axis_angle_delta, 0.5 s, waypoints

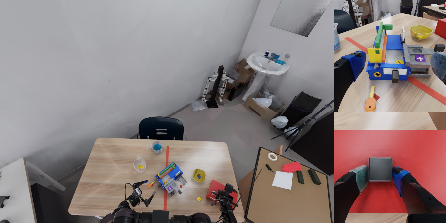R 239 -395 89, 57 -27 -77, -43 -91 1, 28. L 240 96 149, 66 -75 -1, -75 -66 0, 80. Camera -66 -15 1238, 67 3 -74, 5 -100 1

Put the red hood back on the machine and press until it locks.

right position: 6.7 7.6 10.2; rotation: 0.01 -0.03 1.00 20.7; gripper: 0.0
left position: 0.0 0.0 0.0; rotation: 0.63 0.54 -0.57 0.2
